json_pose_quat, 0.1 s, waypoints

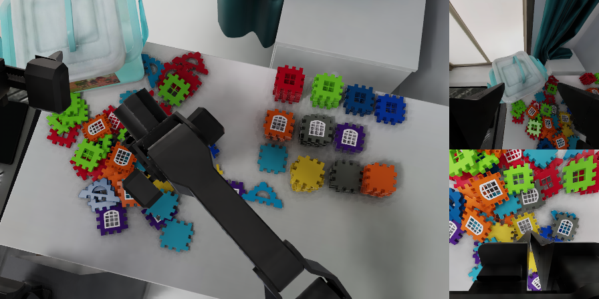R 311 127 45, 18 19 -97, 86 -50 6, 0. L 357 318 282, 78 2 -62, 1 -100 -1, 86. Camera 163 -7 785, 25 6 -97, 25 -97 0
{"right": {"position": [0.311, 0.127, 0.045], "rotation": [0.037, -0.857, -0.498, -0.124], "gripper": 0.000}, "left": {"position": [0.357, 0.318, 0.282], "rotation": [0.007, -0.901, -0.004, -0.434], "gripper": 0.086}}

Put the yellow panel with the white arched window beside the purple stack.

{"right": {"position": [0.308, 0.129, 0.044], "rotation": [0.024, -0.906, -0.402, -0.131]}}
